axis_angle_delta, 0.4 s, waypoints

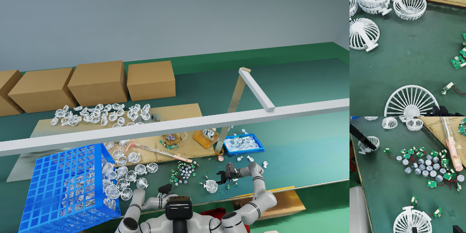R 353 -316 147, 16 56 -82, 96 -28 0, 61. L 278 75 42, 41 15 -90, 34 -94 0, 4. Camera -86 5 1393, 66 -1 -75, -4 -100 -3

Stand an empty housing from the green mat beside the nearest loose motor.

right position: 0.0 0.0 0.0; gripper: 6.2
left position: -0.1 -0.2 -0.5; rotation: -0.04 -0.13 0.99 0.1; gripper: 2.0
